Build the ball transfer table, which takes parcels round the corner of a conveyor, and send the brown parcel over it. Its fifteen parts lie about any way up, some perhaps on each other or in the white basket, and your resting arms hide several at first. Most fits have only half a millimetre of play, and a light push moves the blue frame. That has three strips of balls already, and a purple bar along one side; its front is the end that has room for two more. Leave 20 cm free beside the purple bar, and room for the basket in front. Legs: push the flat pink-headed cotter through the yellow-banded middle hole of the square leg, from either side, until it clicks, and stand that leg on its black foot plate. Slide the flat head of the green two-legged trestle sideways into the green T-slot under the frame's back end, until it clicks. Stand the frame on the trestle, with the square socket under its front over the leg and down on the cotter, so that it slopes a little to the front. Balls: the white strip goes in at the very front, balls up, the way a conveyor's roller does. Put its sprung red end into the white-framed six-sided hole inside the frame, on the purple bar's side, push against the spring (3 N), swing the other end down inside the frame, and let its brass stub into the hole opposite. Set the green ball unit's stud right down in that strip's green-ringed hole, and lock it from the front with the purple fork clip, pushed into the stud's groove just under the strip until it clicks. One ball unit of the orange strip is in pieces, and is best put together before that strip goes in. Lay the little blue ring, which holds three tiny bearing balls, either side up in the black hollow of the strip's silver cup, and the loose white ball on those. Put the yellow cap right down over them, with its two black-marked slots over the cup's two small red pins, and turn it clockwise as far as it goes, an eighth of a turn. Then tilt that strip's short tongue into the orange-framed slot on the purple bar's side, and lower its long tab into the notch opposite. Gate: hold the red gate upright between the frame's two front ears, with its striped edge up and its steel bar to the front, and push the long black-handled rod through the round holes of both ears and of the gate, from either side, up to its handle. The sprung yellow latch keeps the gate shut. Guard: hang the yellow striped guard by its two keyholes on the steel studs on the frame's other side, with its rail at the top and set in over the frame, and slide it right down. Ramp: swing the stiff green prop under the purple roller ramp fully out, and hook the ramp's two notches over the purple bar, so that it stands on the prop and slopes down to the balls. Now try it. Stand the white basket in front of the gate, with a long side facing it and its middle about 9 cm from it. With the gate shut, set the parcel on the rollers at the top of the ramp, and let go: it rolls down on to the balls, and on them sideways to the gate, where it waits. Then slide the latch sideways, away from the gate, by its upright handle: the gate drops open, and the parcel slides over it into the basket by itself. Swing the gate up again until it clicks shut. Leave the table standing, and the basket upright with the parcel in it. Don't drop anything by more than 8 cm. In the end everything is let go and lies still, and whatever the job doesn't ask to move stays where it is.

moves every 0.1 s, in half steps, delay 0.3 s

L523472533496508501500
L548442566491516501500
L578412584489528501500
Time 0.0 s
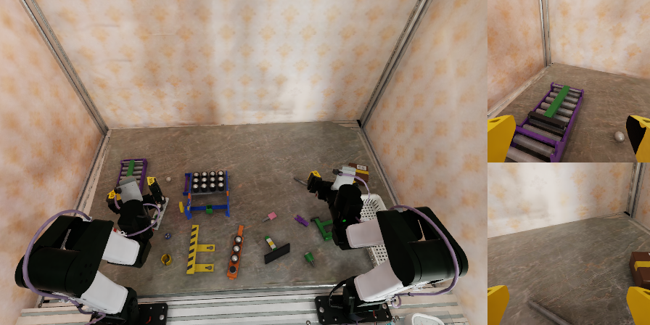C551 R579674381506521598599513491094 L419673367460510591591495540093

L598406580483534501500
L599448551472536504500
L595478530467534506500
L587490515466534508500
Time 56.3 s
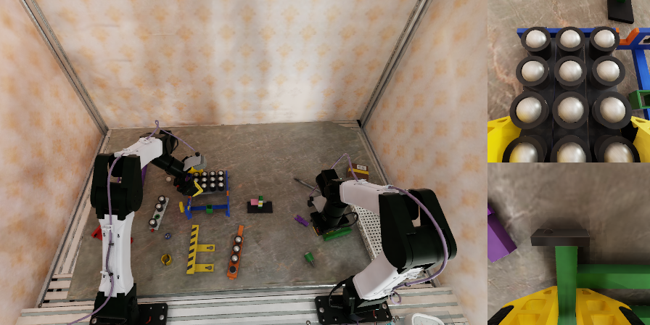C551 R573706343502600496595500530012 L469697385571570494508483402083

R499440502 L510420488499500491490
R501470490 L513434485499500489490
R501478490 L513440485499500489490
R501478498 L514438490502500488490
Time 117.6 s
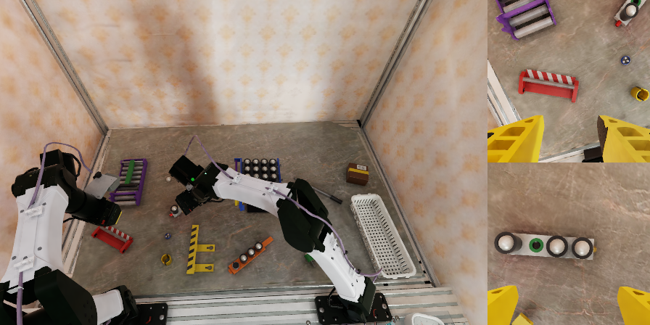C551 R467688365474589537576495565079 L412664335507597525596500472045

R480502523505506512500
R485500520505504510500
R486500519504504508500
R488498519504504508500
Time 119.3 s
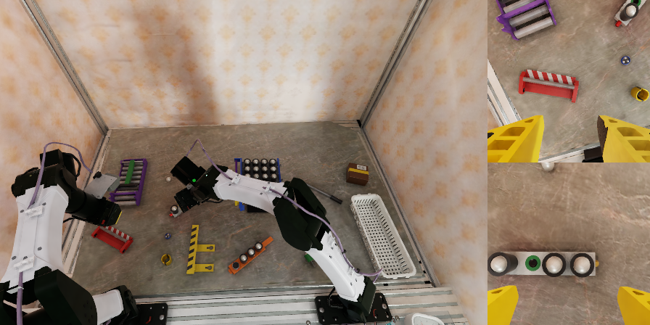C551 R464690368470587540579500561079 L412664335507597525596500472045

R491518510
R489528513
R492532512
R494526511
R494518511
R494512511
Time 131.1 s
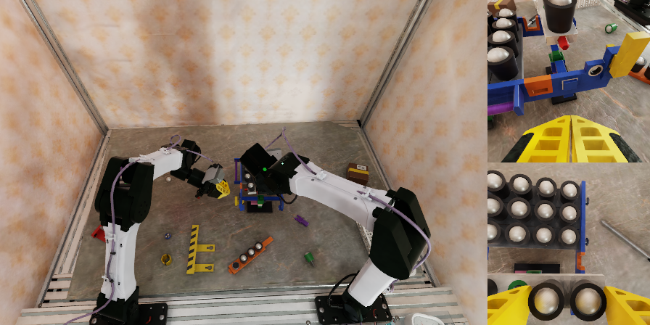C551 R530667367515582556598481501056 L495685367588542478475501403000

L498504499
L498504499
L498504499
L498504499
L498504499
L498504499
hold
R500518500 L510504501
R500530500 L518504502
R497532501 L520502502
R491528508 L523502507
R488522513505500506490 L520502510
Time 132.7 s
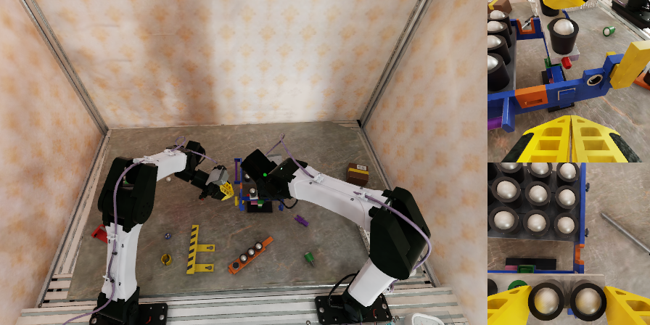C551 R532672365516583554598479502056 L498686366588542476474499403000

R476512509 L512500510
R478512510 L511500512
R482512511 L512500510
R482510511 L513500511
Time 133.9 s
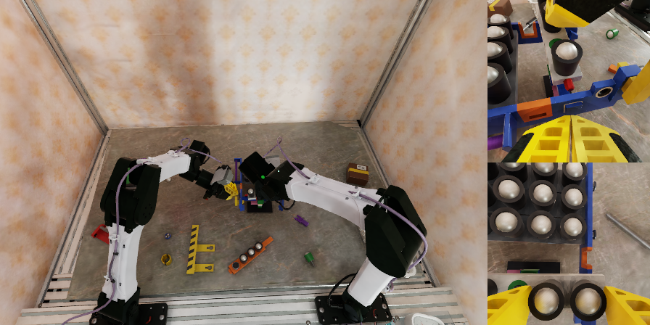C551 R530676367516582554598480501056 L502686366588541477475499403000

R497488501
R500490500
R500490500
R500490500
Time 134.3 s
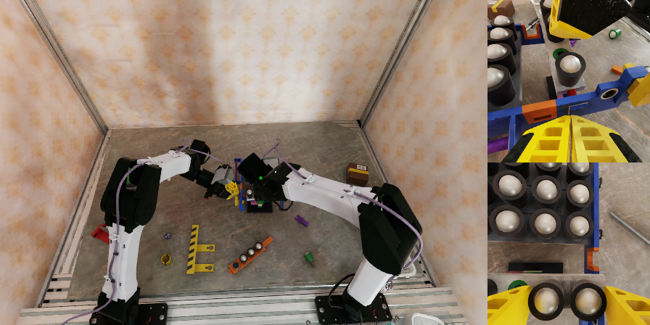C551 R529677367516582554598480501056 L502686367588542477475500403000

R500490500
R500490500
R500490500
R500492500
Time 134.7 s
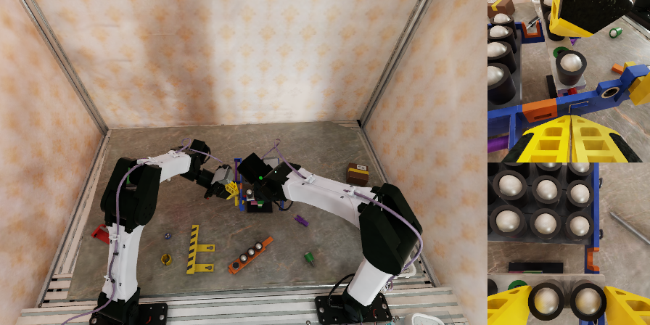C551 R529676367516582555598481501056 L502687367588542478475500403000

R500492500
R501494498
hold
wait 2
R503504499
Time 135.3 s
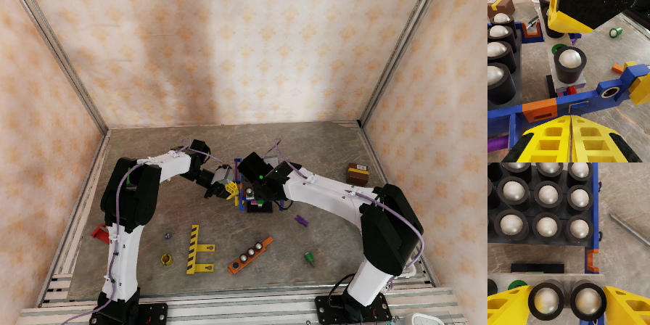C551 R529675367515582555598482501056 L502687367588542478475500403000

hold
hold
R503502499499498497490
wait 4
R498504499
R496504499
R496504499
R496504499
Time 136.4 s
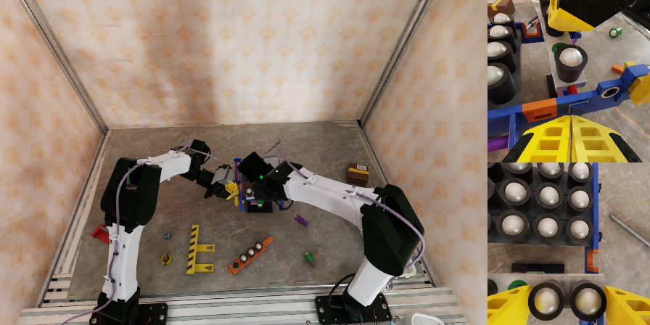C551 R529675367515582555598481501056 L502687367588542478475500403000

R498504499
R498504499
R498504499
R498504499
R500504500
R500504500
R502506501
R502506501
R502506501
R502506501
R502506501
R498506499
R496506501
R496504501
R496502501
hold
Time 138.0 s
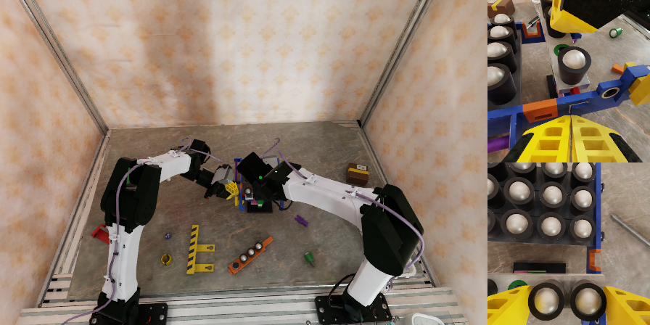C551 R528675367515582555598481502056 L502686367588542478475500403000

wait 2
R496500499
R494502500
R494502500
R494502498
R496502499
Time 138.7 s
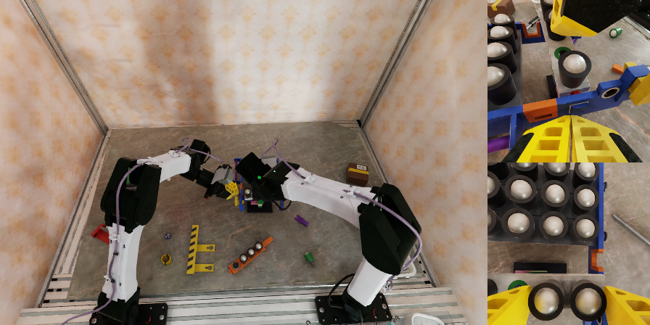C551 R528676367515582555598481502056 L502686367588542478475500403000

hold
R492504498501500503490
R486506498500500506490
R484508499499500508490
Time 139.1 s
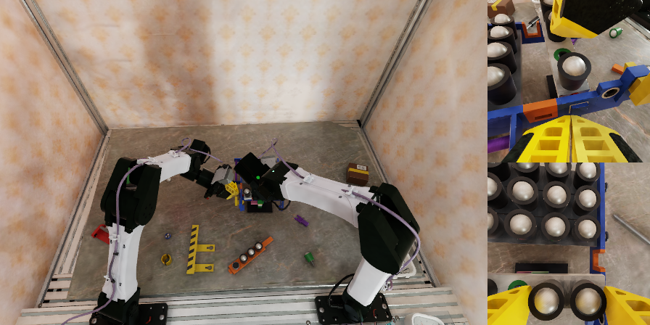C551 R527676367515582555598481502056 L502686367588542478475500403000

R484508499500498506490
R485508500500498506490
R485508500500498506490
R485506500500498506490
R485508500500498506490
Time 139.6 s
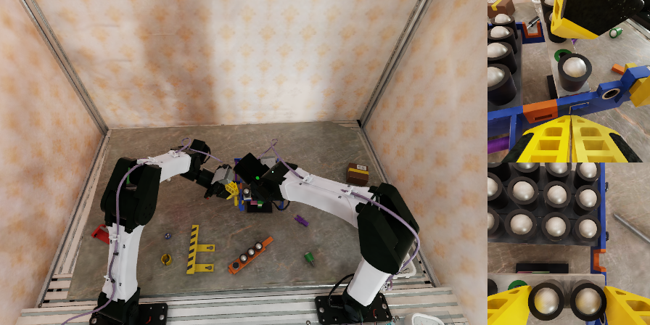C551 R527676367515582555598482501056 L502686367588542478475500403000

R485508500500498506490
R485506500500498506490
R487506500
R492506499
R492506499
R494504498
R496504499
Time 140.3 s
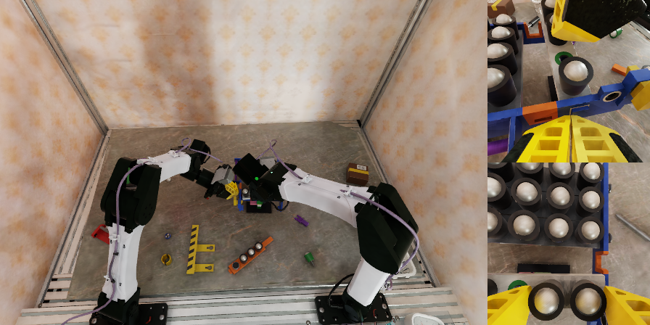C551 R526676367514582556598482501056 L502686367588542478475500403000

R496502499
hold
hold
R502498501502502507490
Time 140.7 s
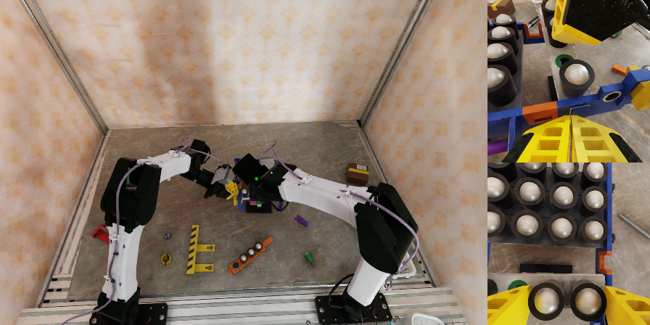C551 R526676367513582556599483501056 L502686367588542478475500403000

R504494501502504513490
R504498499501504515490
R504502499500504513490
R504506501498504512490
R504506501497502510490
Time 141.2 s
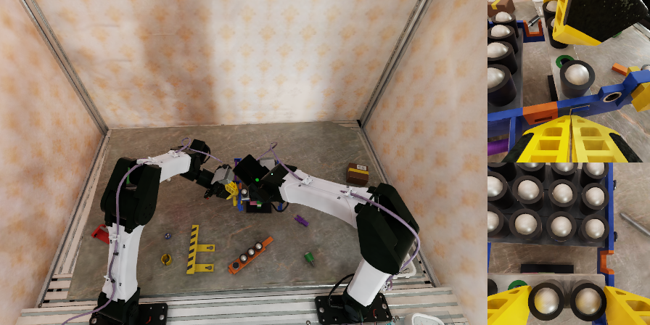C551 R525677367512582556599486500056 L502687367588543478475500403000

R504504501498502508490
R503502503498500506490
R503500503
R503500503
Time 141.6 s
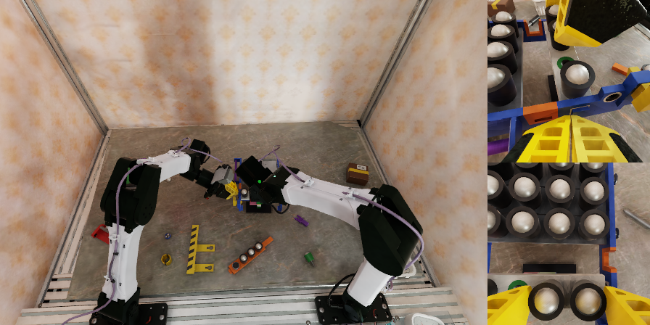C551 R526678366509582556599490499056 L502687367588543478475500403000

R503500503
R503500503
R503500503
R503500503
R503500503
R504500501
R503500503
R503500503
R503500503
R503502503498500508490
R503506503499500510490
R503506503499500510490
R503504503499500508490
R501502503
hold
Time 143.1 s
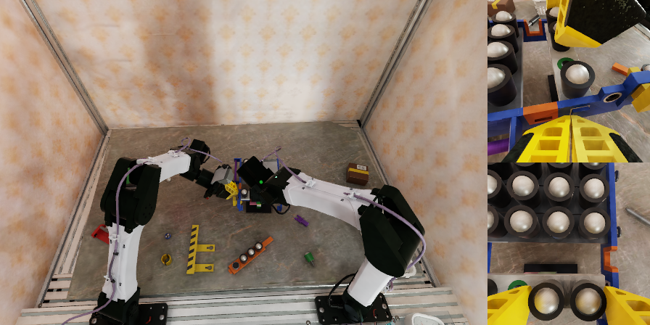C551 R526679366507582556600493498056 L502687367588543478475500403000

hold
hold
hold
hold
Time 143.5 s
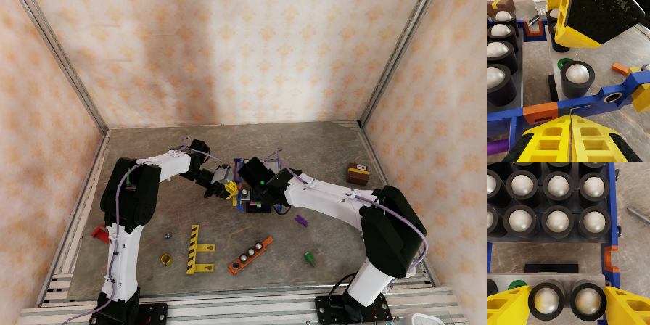C551 R526679366507582556600493498056 L502687367588543478475500403000

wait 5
R503502503498500506490
R503504503499500510490
R503504503499500510490
R503504503498498508490
R503502503
R503500503
R503500503
R503500503
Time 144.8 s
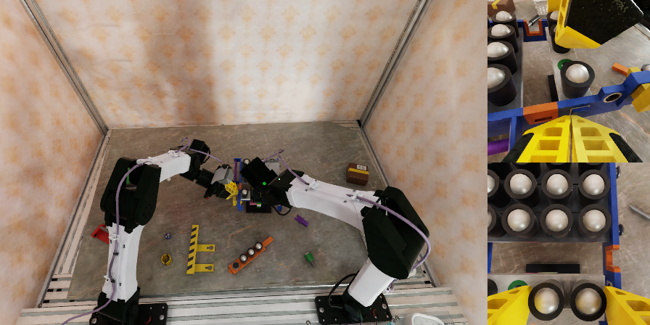C551 R526679366504582556600496498056 L502687367588543478475500403000

R503500503
R503500503
R503500503
R503500503
R503500503
R503500503
R503500503
R505500504
R508500502
R508500502
R507500504
R508498502
R508498502
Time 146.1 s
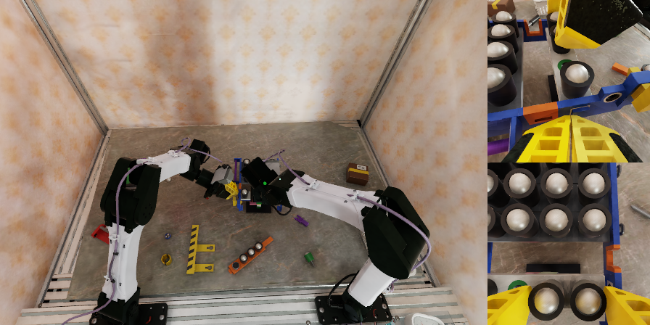C551 R526680366504583556600497498056 L502687367588543478475500403000

R508498502
R508498502
R508498502
R508498502
R506498502
R508498502
R508498502
R508498502
R508498502
R510498503
R511498504
R510498503
R510498503
R510496503
R510498503
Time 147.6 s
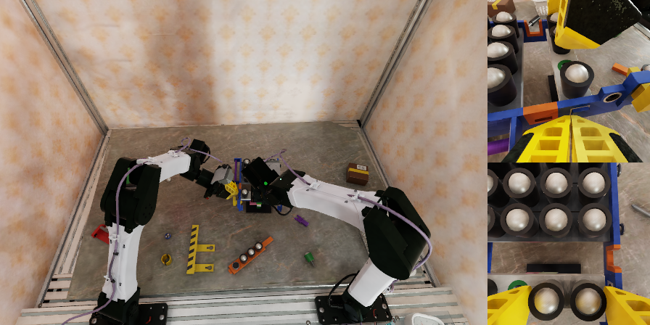C551 R526680366503583556600498498056 L502687367588543478475500403000

R510498503
R510498503
R510498503
R510496503
R510498503
R510498503
R510496503
R510498503
R510498503
R511496504
R514496502
R514496502
R514496502
R514496502
R514496502
R512496502
R510496501
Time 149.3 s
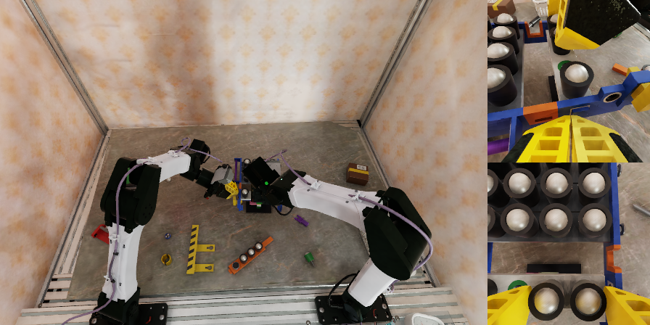C551 R526680366502583556600499498056 L502686367588542478475500403000

R509496499
R507498498
R507498498
R507498498
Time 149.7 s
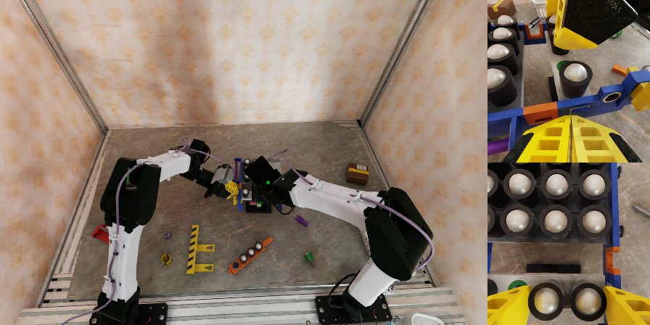C551 R527680367501583556600499499056 L502686367588542478475500403000

R505498497
R503498497
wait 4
L497504501
L497504501
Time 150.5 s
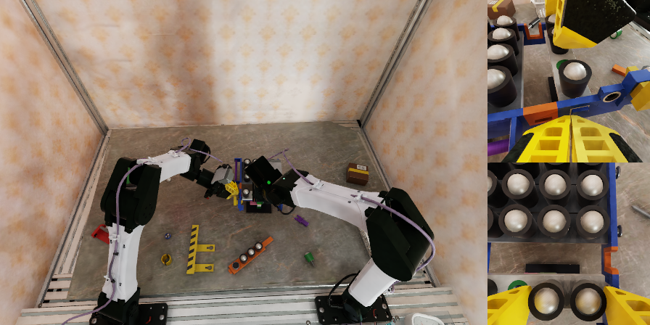C551 R527680367501583556600499500056 L502686367588542478475500403000

L497502501
R502500501500502500519 L497502501
R502500501500502500519 L497502501
R502500501500502500517
L495502503
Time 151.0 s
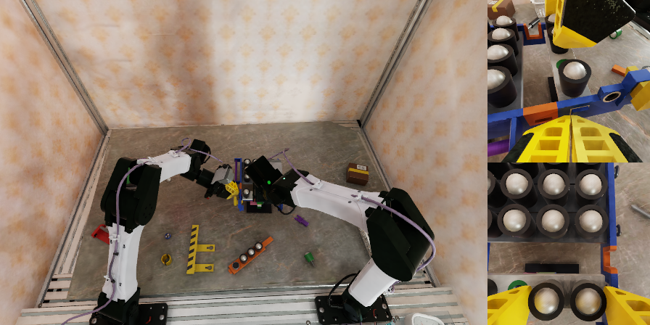C551 R527680367502583555600498499056 L502686367588542477475500403000

L495502503
L495504503
L495504503
L495504503
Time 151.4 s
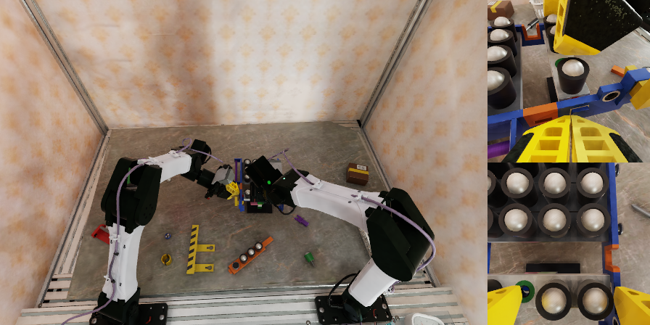C551 R527680366501583555600499499073 L503686367588542477475500403000

L495502503
L495502503
L495502503
L495504503
L495502503
L497502501
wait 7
L475500500
L450498499
R499492496 L452468499
R497482489501500498500 L465436497
R498478487 L489420494
R493466483 L499432491
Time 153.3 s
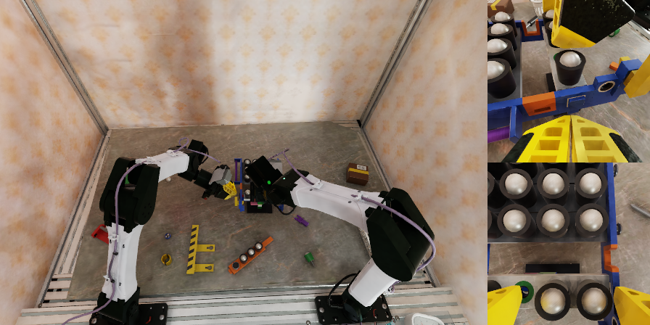C551 R527680366502583555600498499073 L499686367588542478475500403000

R492458479 L499452489
R508450461498492499500 L499476489
R528446446492488498500 L501484492
R534454446489488494500 L501484496
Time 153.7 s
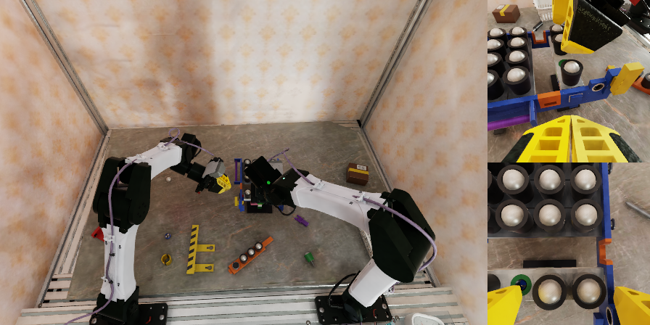C551 R528677364504584555600497498073 L495678368588542478476500403000

R543478436482482492500 L501484496
R550504428475474488500 L501484498
R559516420469470486500 L501486498
R547524433472474489500 L502488501
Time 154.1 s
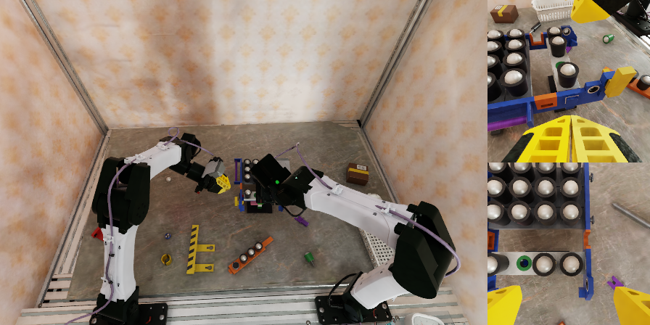C551 R533668358503584555600496501073 L495678367588542477476499403000

R547534433470476488500 L502494501
R548546427470474490500
R556552415466470489500
R543540430473474493500
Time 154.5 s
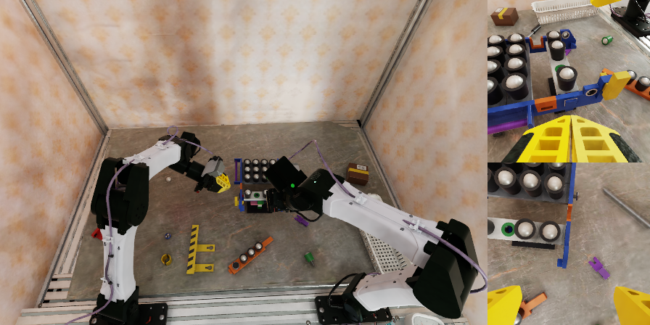C551 R540667350502588548599492511073 L495676367588542478475500403000

R537542430472474495500
R534552427472472497500
R544562415468472496500
R533550429473476500500
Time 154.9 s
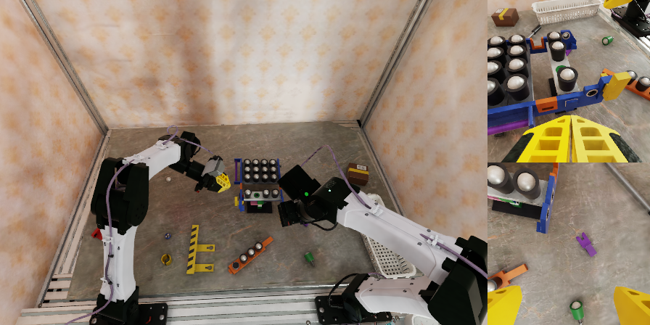C551 R547671342502592540598490520073 L495676367588542478475500403000

R526552431473476500500
R525560428472474502500
R529568423470474501500
R521556433475478505500
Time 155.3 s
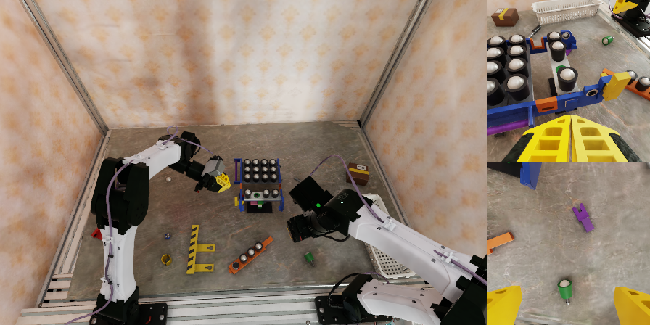C551 R554677333501595531595490529073 L495676367588542478475500403000

R514550444479478506460
R508548448479480506460
R508548450480482504478
R504542455484484505500
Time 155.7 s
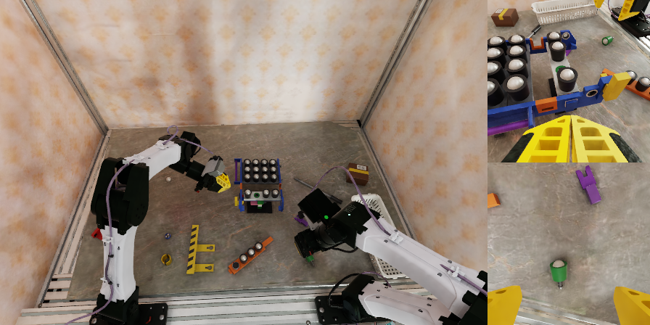C551 R559684325499597523592492538055 L495676367588542477475500403000

R502536461486486506500
R500532466487488508500
R499528470487490506500
R498528472487490506500
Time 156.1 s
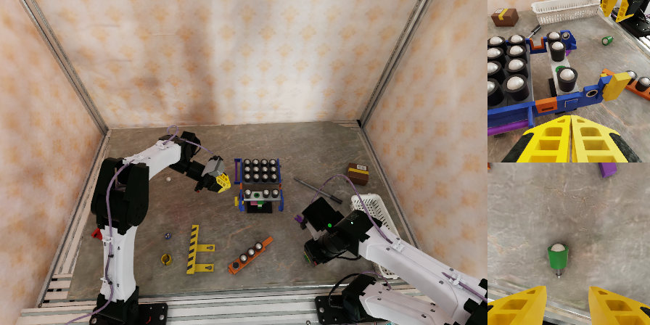C551 R561689320499598518590493543033 L495676367588542477475500403000

R496528472487490506500
R496528472487490506500
R495524477489492507500
R493518481491494508500
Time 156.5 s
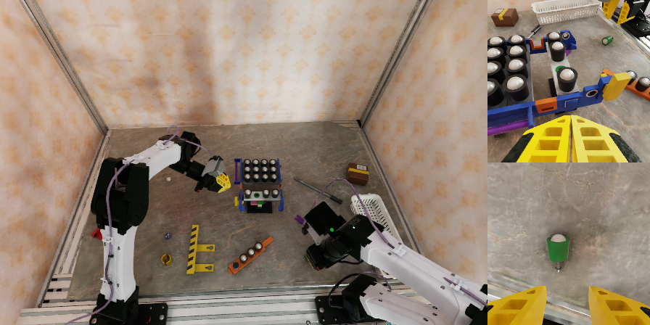C551 R563692317498599516589494546033 L495676367588542477475500403000

R492516485491494508500
R492514487491494508500
R492516487491494508500
R492514487491494508500
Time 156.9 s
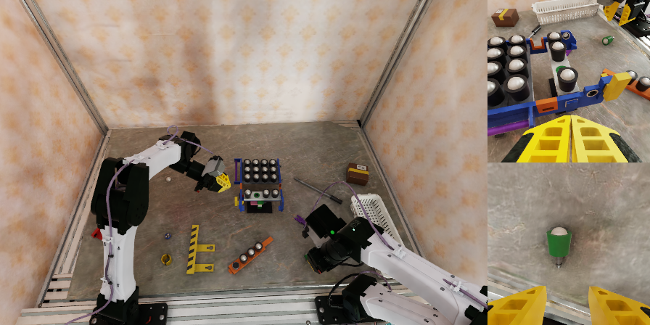C551 R563693316498599514588495547033 L495676367588542478475501403000

R492512487494496506500
R494506494496498505500
R495504496
hold
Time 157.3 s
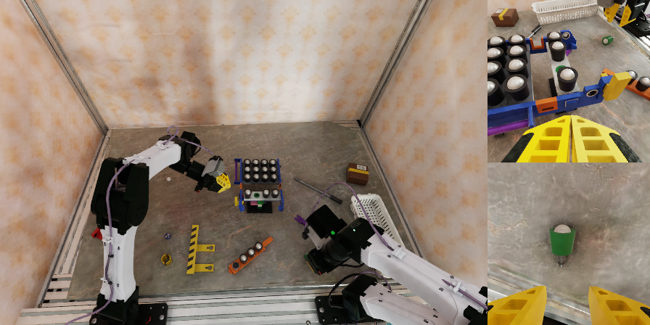C551 R563694314496599511587498548033 L495676367588542478475500403000

hold
hold
hold
R499514504501504498500
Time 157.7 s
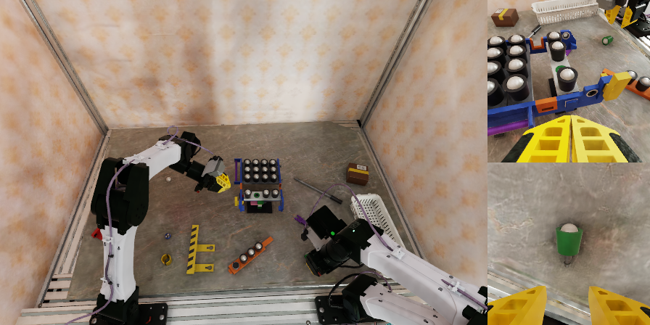C551 R562695314494599510587500549033 L495676367588542478475500403000

R496526505501508498500
R496532507501512498500
R494528511501514498500
R494520511503512499500
R494516511503508499500
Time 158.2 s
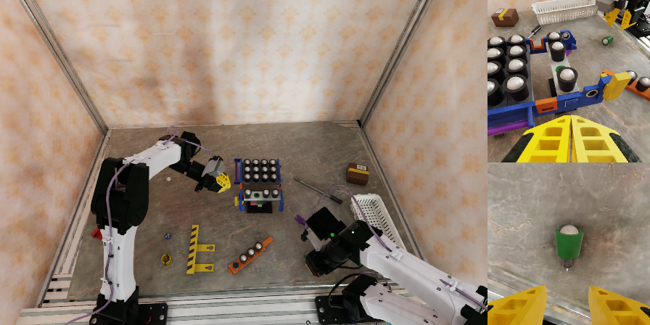C551 R562698314494599511588500547033 L495676367588542478475500403000

R498516508503506499500
R498518508
R498520506
R500518506
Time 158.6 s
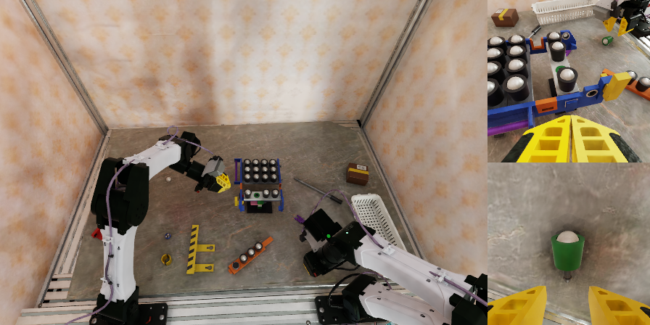C551 R561701315494599510590501544033 L495676367588542478475500403000

R500512506
R501506504
R501504503
R502504501
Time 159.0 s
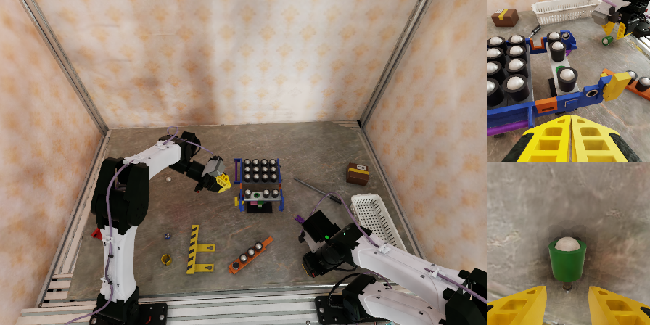C551 R561703315494599510590501544033 L495676367588542478475500403000

R504504501
R504502499
hold
hold
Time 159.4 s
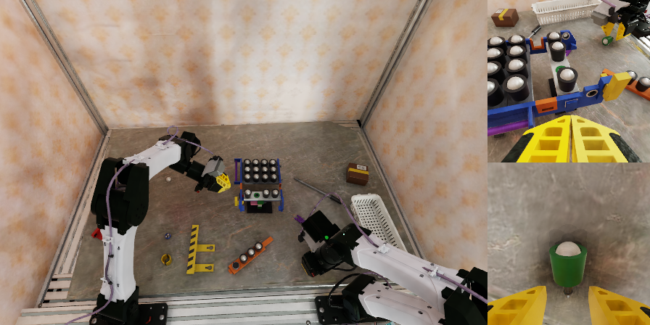C551 R561704316494599511590501544033 L495676367588542478475500403000

R502506501
R504512501
R503516503
R501510504
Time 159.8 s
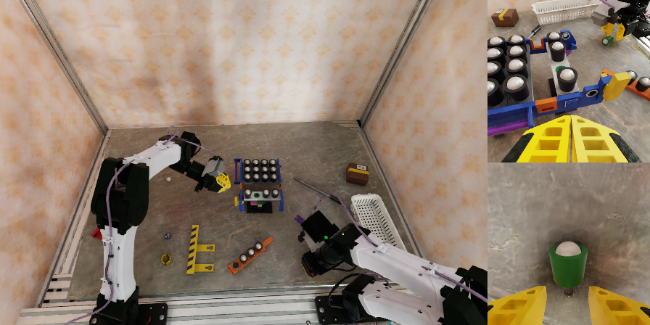C551 R561704315494599510590501543033 L495676367588542478475500403000

R500504506
R499500508
R501500504
R501500504
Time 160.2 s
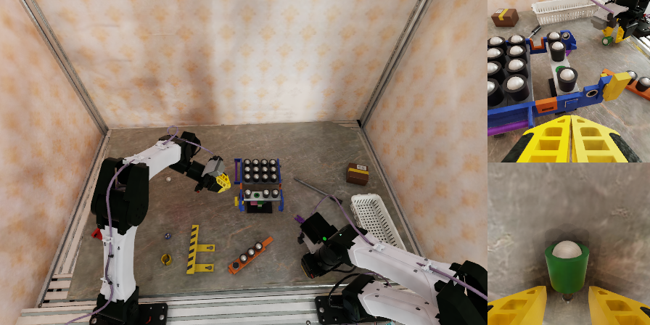C551 R561706315495599509591501543033 L495676367588542478475500403000

hold
R501500503501500498467
R502500501501498498467
R500484500501498498488
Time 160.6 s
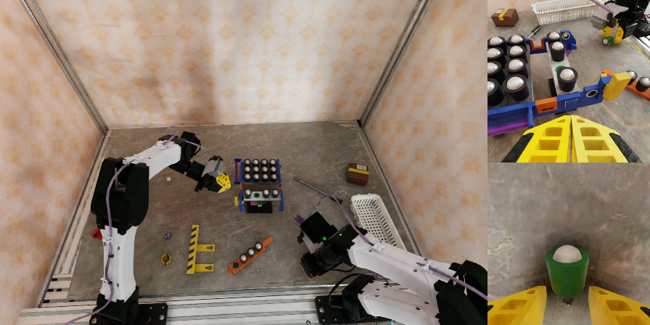C551 R561706316495599510591500542033 L495676367588542478475500403000

R500468500500500500494
R499438502502500501494
R497408503502500501494
R497422503
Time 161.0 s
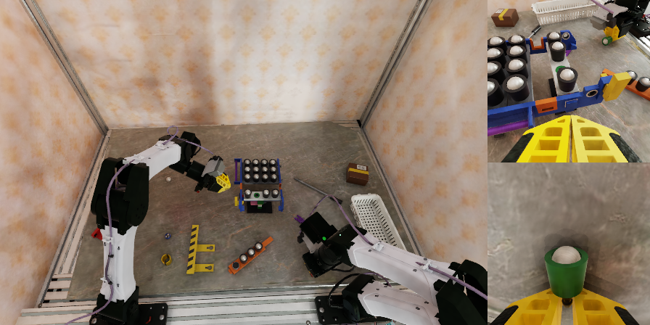C551 R561706316495599510590500543007 L495676367588542478475500403000

R504454495
R511482485493500496494
R508486488
R504484495
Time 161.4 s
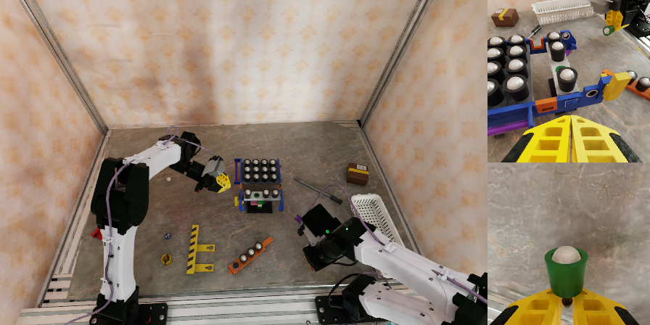C551 R559696318493599514590500543007 L495676367588542478475500403000

R501484498
R499484502
R497488503
R499492502
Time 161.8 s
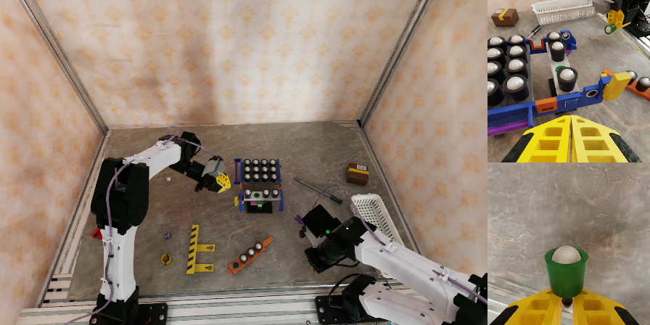C551 R561696316496599510590499543007 L495676367588542478475500403000

R499498502
hold
hold
hold
